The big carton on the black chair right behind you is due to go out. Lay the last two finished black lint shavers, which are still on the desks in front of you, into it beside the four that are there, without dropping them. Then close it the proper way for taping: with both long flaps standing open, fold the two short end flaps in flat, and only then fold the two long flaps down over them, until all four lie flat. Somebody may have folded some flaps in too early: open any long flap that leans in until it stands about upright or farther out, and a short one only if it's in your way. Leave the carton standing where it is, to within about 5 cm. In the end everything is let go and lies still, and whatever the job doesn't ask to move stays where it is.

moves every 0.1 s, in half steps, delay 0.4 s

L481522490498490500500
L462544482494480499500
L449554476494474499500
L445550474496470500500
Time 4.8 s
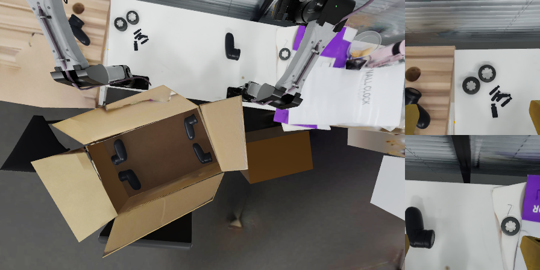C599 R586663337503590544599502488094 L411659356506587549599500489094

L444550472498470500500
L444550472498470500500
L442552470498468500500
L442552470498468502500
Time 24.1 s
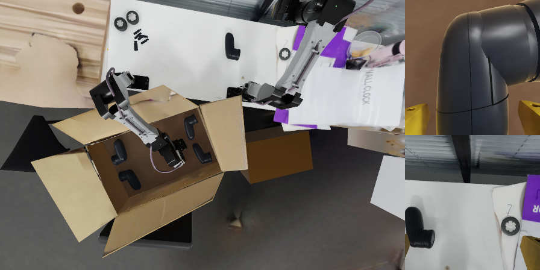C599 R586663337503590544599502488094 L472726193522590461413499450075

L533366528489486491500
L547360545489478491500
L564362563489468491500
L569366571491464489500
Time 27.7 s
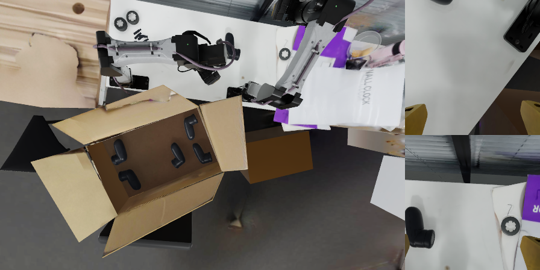C599 R586663337503590544599502488094 L514688292532595503555484418080

L548526585506438497500
L548528583507438495500
L542530584507438495500
L540528584509438495500
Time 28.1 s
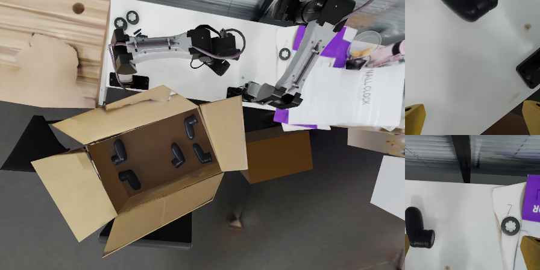C599 R586663337503590544599502488094 L522695302528595509576484437084

L528514565509454495500
L523512560509458495500
L521510558509460495500
L521512560511460495500
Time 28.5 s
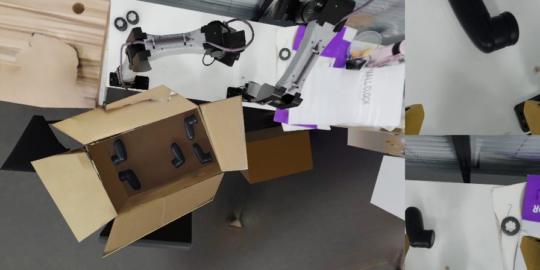C599 R586663337503590544599502488094 L530702311525595517590484460085

L510510551510468499500
L507508547510472499500
L507502545510476499500
L507504545510476499500
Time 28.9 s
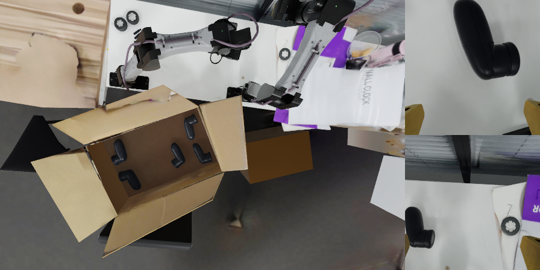C599 R586663337503590544599502488094 L536705317523595523596482478085

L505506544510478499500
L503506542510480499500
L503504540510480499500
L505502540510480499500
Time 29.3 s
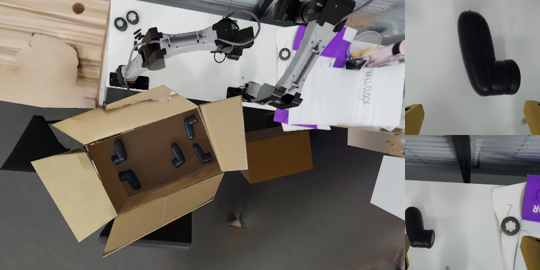C599 R586663337503590544599502488094 L538708321521594526598481489085

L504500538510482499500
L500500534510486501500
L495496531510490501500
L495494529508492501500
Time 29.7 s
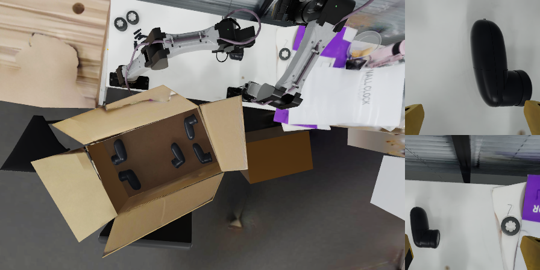C599 R586663337503590544599502488094 L539710323520594528598480496085

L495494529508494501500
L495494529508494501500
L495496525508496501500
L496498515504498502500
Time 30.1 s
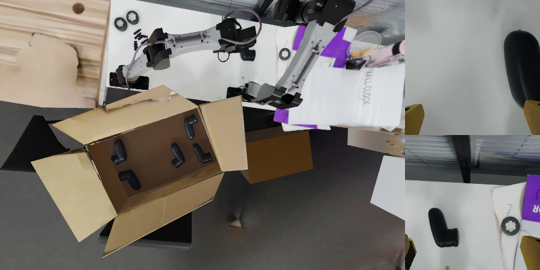C599 R586663337503590544599502488094 L540711324519593530598480500085

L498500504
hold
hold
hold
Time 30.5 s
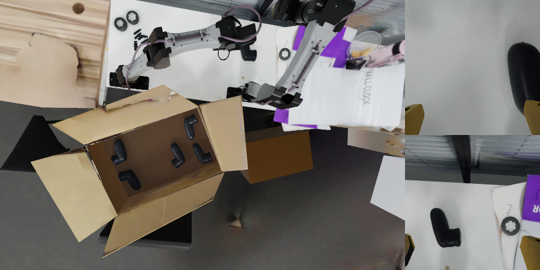C599 R586663337503590544599502488094 L539710328518593533598480502085

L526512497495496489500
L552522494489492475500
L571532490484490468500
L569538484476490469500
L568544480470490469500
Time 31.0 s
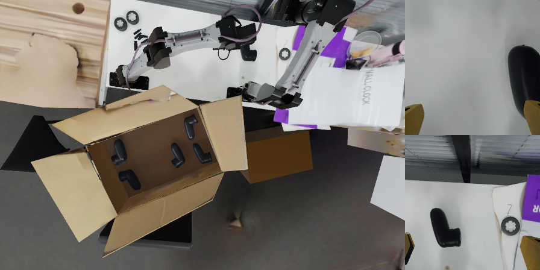C599 R586663337503590544599502488094 L540710328518592534598480502085

L572542482468490469500
L551528484473494479500
L539530489480498486494
L532530496487500491494
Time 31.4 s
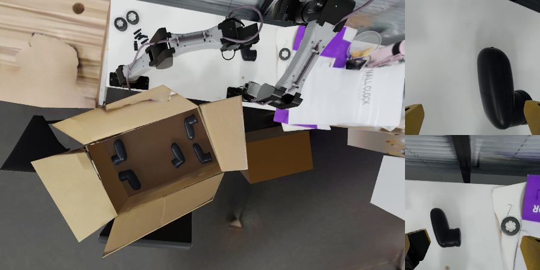C599 R586663337503590544599502488094 L551713329533589532592462508085

L530530499491500493500
L524534499493500495490
L522528497493502495490
L520520498493502495495
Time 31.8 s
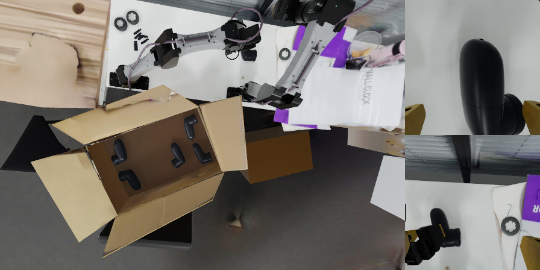C599 R586663337503590544599502488094 L559720328540588525588456516081

L520514498493502495500
L516506496495502494500
L512508497495502494493
L512510497494502497493
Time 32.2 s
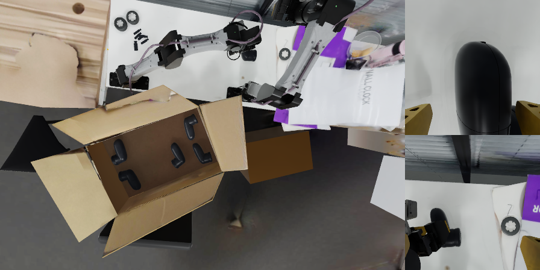C599 R586663337503590544599502488094 L561726329540588525588455517071

L512516497494502499500
L512522497494502499500
L507516495494502499500
L505506493494502497500
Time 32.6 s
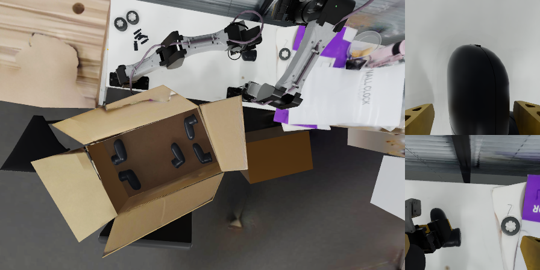C599 R586663337503590544599502488094 L563727330542587525587454517065

L505506493494502499500
L503508492494502499500
L503508492494502499500
L503506492494502499500
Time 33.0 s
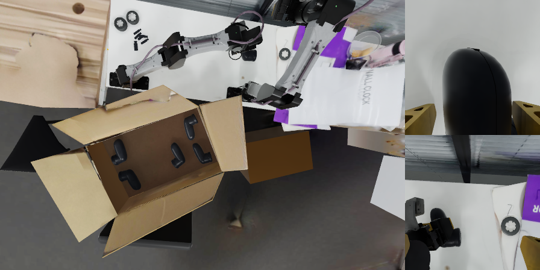C599 R586663337503590544599502488094 L564729330541588525587454517064

L501508494494502499500
L501506494
L500508496
L496508496
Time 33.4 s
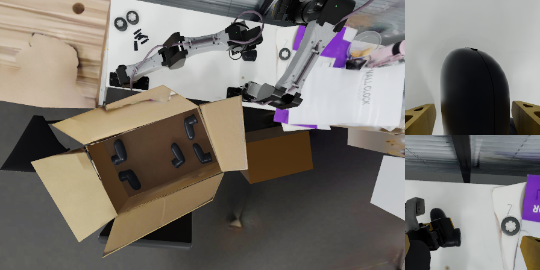C599 R586663337503590544599502488094 L565729330542588524587454517064

L496508498
L494508499
L494508499
L494508499
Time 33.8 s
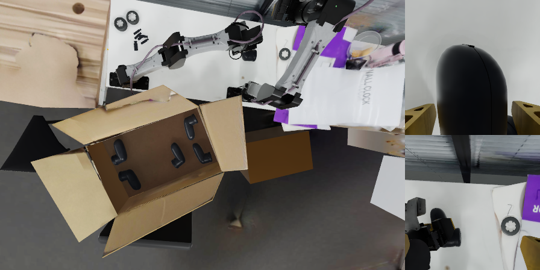C599 R586663337503590544599502488094 L566729330543587523586453517064

L494508499
L496508498
L496506498500500504460
L496506498500500504460
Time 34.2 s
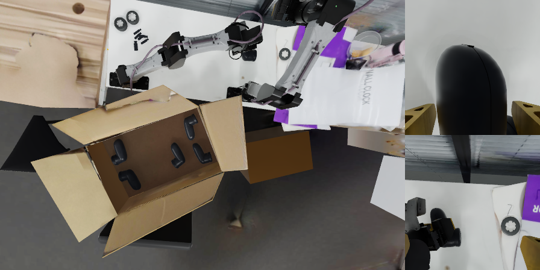C599 R586663337503590544599502488094 L566729330544587523586452517064

L500502500500500502460
L500502500502500500460
L502500502502500500460
L483464492502504502490
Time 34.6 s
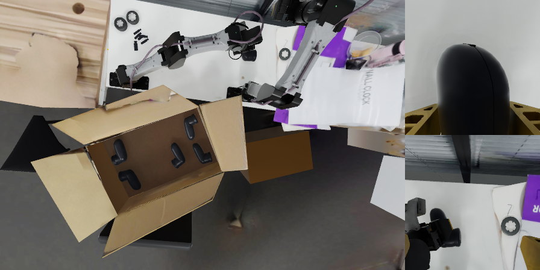C599 R586663337503590544599502488094 L565729330543587522586453517050

L468422482506506499490
L448390468510516501490
L439360459516524498490
L471362471517522488490
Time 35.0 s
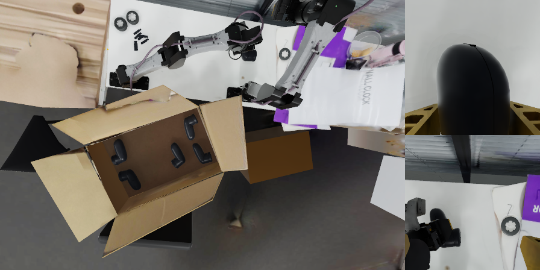C599 R586663337503590544599502488094 L565729329543588522587453518050

L476338463522530481490
L491358475520524480490
L472352467520530484490
L457344459524536483490
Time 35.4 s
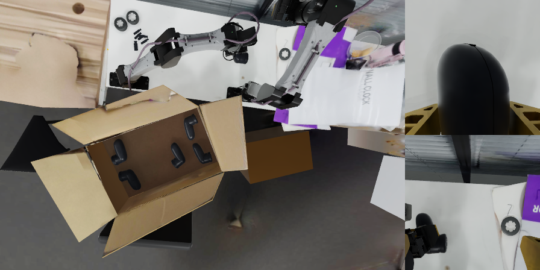C599 R586663337503590544599502488094 L553727326534592519592463513050

L466362466520530484490
L461350460522536481490
L449352456524540483490
L429352444527544487490
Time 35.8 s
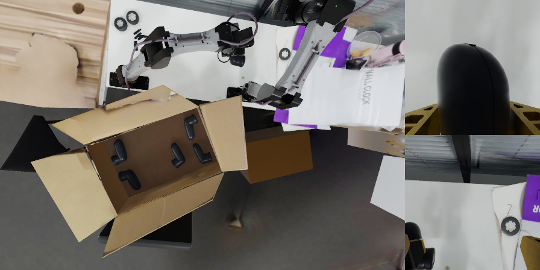C599 R586663337503590544599502488094 L547717320536591519593464500050

L457368457524534481490
L457368457524534479490
L440376455526536483490
L425370442528540485490
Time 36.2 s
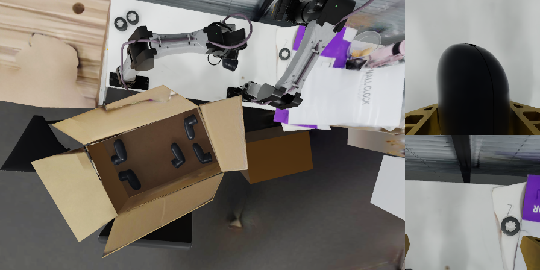C599 R586663337503590544599502488094 L537705314537591518592466482050

L422358432528544481490
L425356428528544477490
L425366426526542479490
L437386429520536480490
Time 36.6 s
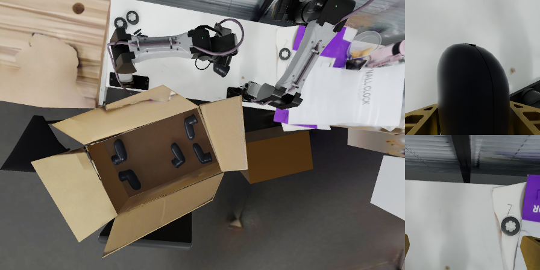C599 R586663337503590544599502488094 L527694305540590517587468463050

L452402433516530480490
L458412436512526481490
L464414434508524481490
L470408431502526480490
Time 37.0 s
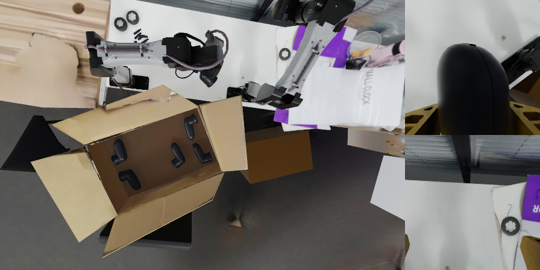C599 R586663337503590544599502488094 L514679292546588514575470441050

L476398430497526476490
L475400424493528475490
L470410417491532477490
L466420415488534481490
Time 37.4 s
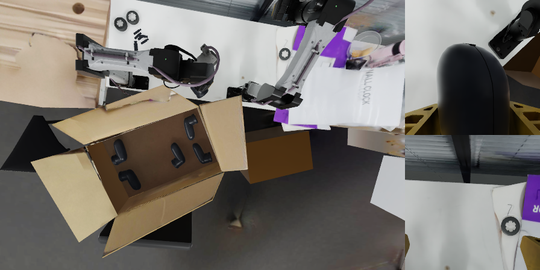C599 R586663337503590544599502488094 L507675279545589510566474429050

L462430416488536483490
L458438416486538485490
L459444422486536485490
L455450425486538485490
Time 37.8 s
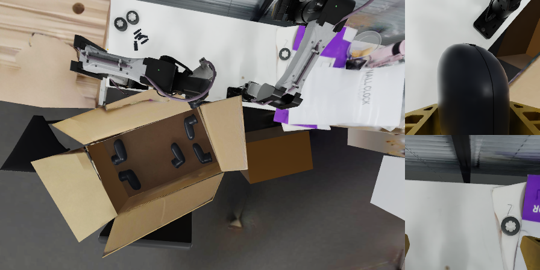C599 R586663337503590544599502488094 L502671267545589503556475421050

L451456425486540487490
L450464429487538489490
L446478430487538493490
L444486430487538495490
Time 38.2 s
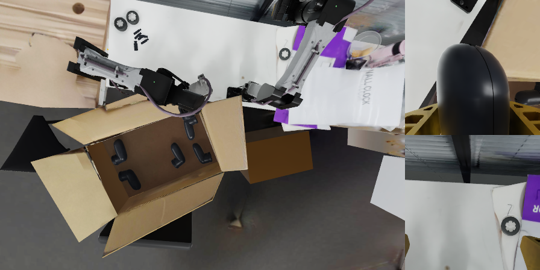C599 R586663337503590544599502488094 L497671254541591492542474413050

L446486430487538493490
L448488432485538494490
L446490434485538494490
L444494434483538494490
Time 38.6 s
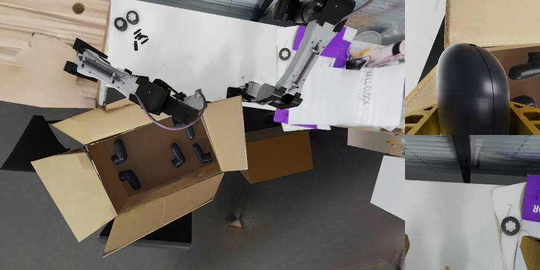C599 R586663337503590544599502488094 L490673244535592483527473408050

L442496434483538494490
L440498436483538496490
L441500438481536496490
L443502438481536496490
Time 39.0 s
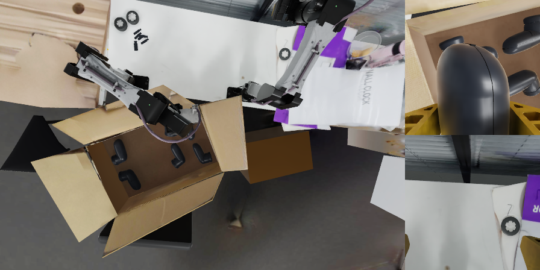C599 R586663337503590544599502488094 L482679233526594476512473405050

L441504440479536496490
L443504440480536498490
L441506440480534498490
L441510440480534498490
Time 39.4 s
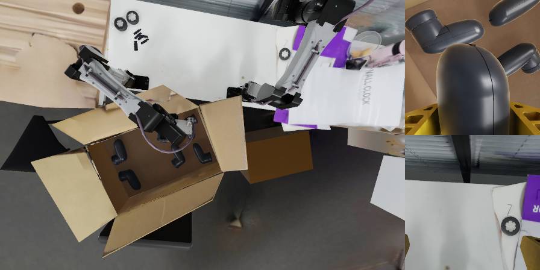C599 R586663337503590544599502488094 L473687224516594471497471404050

L441516440480534500490
L443520442482534502490
L445524440482532502490
L449524445484530504490
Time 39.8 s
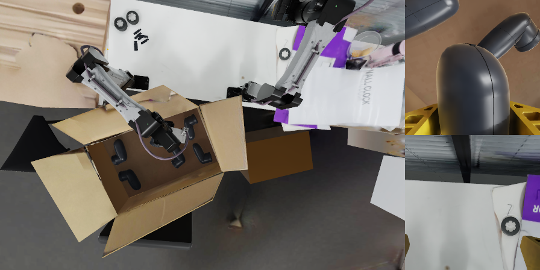C599 R586663337503590544599502488094 L465694216508593465483467407050

L448526450482528504490
L450528447482528502490
L454522453482526502490
L459526456484522504490
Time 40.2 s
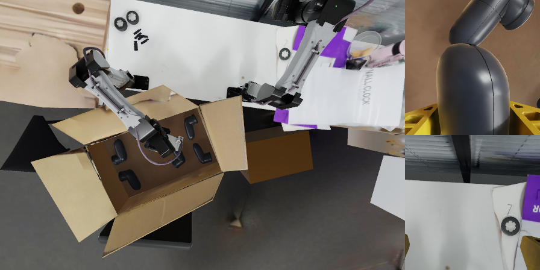C599 R586663337503590544599502488094 L457702208499592461471463412050

L465524460484518502490
L470520463484516500490
L472512469486514500490
L481504472488510499490
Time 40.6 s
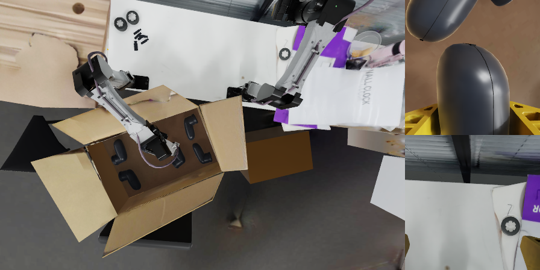C599 R586663337503590544599502488094 L450712202492591459462459417050

L487500473488508499490
L489496475486508498490
L489494477486506498490
L489492477488506497490
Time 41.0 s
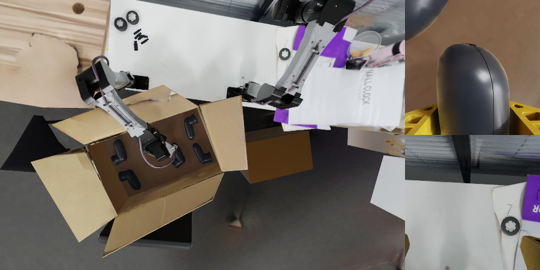C599 R586663337503590544599502488094 L447719199488590458459457419050

L489490477488506499490
L491490477488504499490
L492490479488504499490
L490490481490504499490
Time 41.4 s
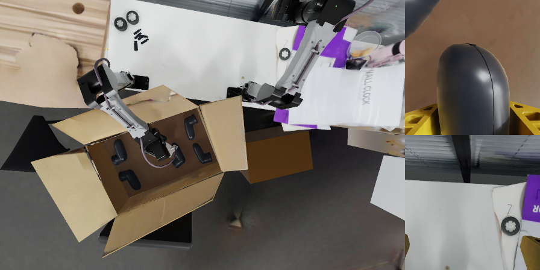C599 R586663337503590544599502488094 L446723198488590458458457420050

L488490485492504499490
L488490485492504499490
L488490487492504499490
L488490487492504501490
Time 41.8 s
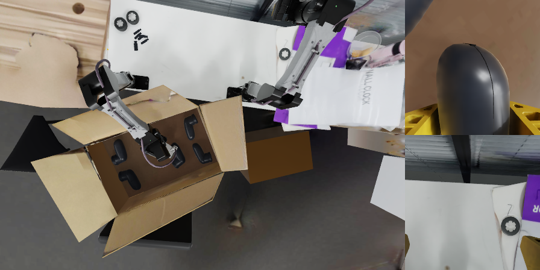C599 R586663337503590544599502488094 L446724197488589456458456421050

L488490487492504501490
L489488491494504501490
L489490491494504501490
L491488493494502501490
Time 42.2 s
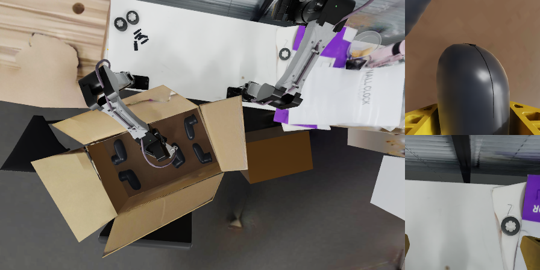C599 R586663337503590544599502488094 L446724196488589456457455421050

L493490495
L496490496
L498490496
L498490498
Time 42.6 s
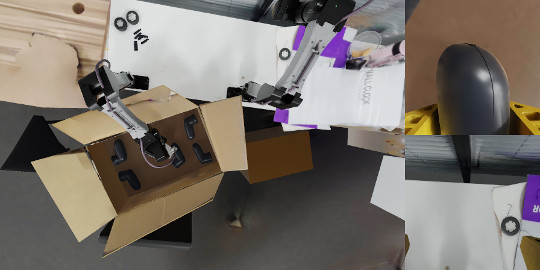C599 R586663337503590544599502488094 L446724196488588455456454422050

L500490498
L504490498
L506490497
L506490497
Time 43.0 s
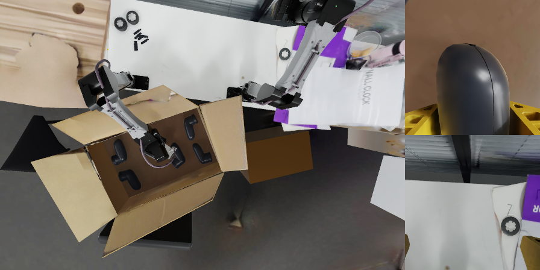C599 R586663337503590544599502488094 L445724195487588454456453423050

L506492497
L506492497
L506494499
L506496499
L504496500
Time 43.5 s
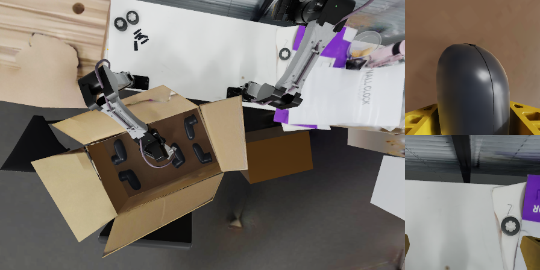C599 R586663337503590544599502488094 L444724195486588454456453423050

L504498500
L504498500
L504500500
L504500500
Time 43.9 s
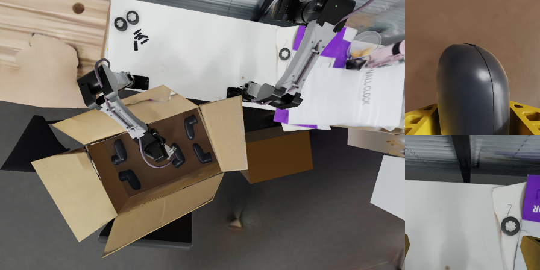C599 R586663337503590544599502488094 L444723195487587453456452424050

L504498500
hold
hold
L502500500500500500519
L502500500500500500519
L502500498500500500516
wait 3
L503490506
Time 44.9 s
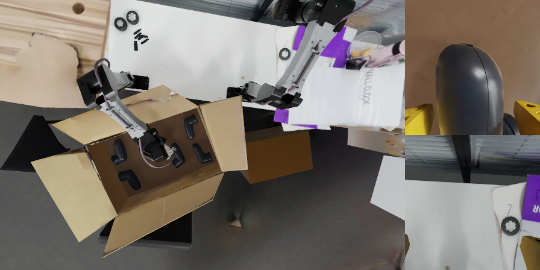C599 R586663337503590544599502488094 L444723195487587453456452424068

L506476513
L506460517
L512446515
L514430513496502496500
L514422513
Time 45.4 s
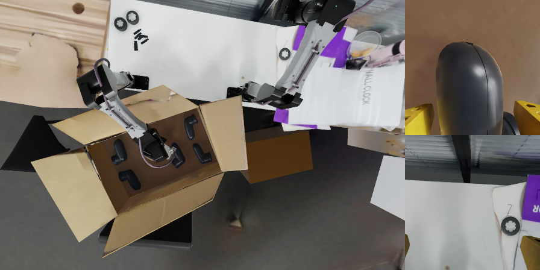C599 R586663337503590544599502488094 L444723196486588454457453423068

L520416514498502498500
L524414513498500498500
L528416517500498498500
L531418521500498496500
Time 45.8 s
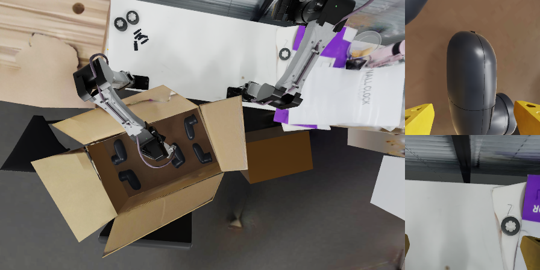C599 R586663337503590544599502488094 L445714200486589456458455422068

L533422522502498496500
L537426528501496492500
L542430531501496490500
L545436537505496487500
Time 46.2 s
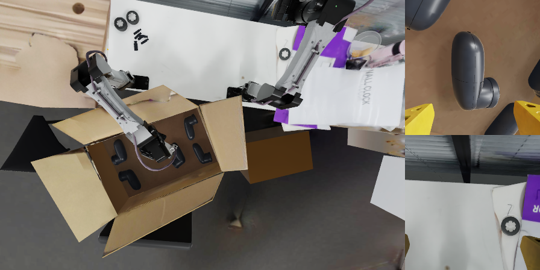C599 R586663337503590544599502488094 L448701203486590458460457419068

L547440543504494481487
L550444549503494477487
L551450557505494475494
L551452563507494471483
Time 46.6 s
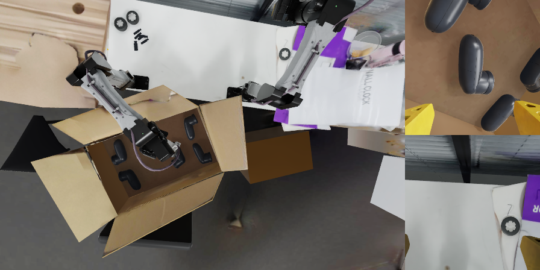C599 R586663337503590544599502488094 L453688208489591460463459417068

L552454567508494469483
L550460571510494469492
L549464575513494470484
L547466579515494470484
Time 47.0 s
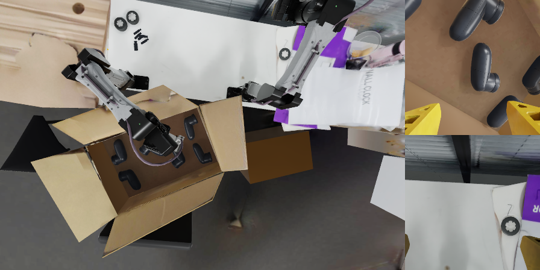C599 R586663337503590544599502488094 L460678216498592460464462415051

L545468579515494470493
L542470582517494472485
L536472586519494474485
L534474587521494475494
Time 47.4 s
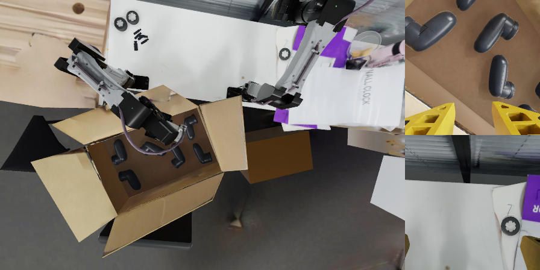C599 R586663337503590544599502488094 L467671227513592463463470412027

L530478589522494477491
L527480592522496479491
L521484592522496481500
L513488593522498483500
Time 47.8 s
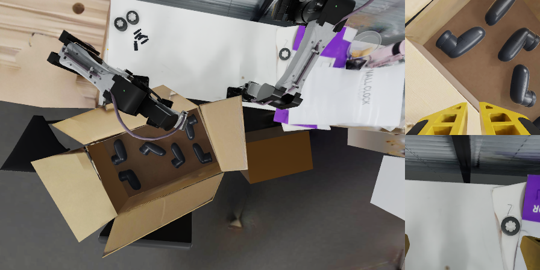C599 R586663337503590544599502488094 L473666239527592470465480408008

L507492594523500487500
L501500595525500491500
R478514484493500505486 L494512591526502497500
R454528469485498510486 L486522590524504501500
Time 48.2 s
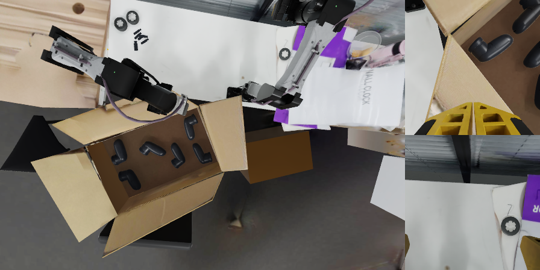C599 R586663337503590544599502488094 L476661254538590478469491406000

R439540457477498513493 L482526589525504503500
R434542451477500513485 L473532584523504507500
R436542449477502513485 L467538578521504512500
R438542447475504513493 L463544577520504516500
